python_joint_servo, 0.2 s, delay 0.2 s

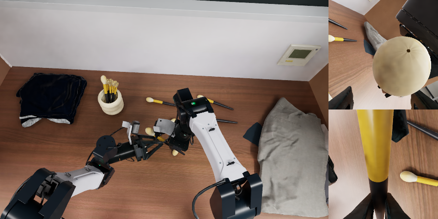R joints 20 110 99 -82 -19 -57, 315 -78 165, -14 30 -94, 96 -21 -21, 12. L joints -25 99 31 63 44 -47, 322 -23 177, 37 -93 -6, -57 -28 78, 57. Camera 65 -45 903, 47 0 -88, 5 -100 2
right.servo_j([0.345, 1.915, 1.735, -1.424, -0.327, -0.989])
right.gripper.move(0.012)
left.servo_j([-0.431, 1.728, 0.548, 1.095, 0.773, -0.826])
left.gripper.move(0.057)

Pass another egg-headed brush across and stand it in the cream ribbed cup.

right.gripper.move(0.000)
left.servo_j([-0.433, 1.724, 0.583, 1.086, 0.753, -0.826])
left.gripper.move(0.056)
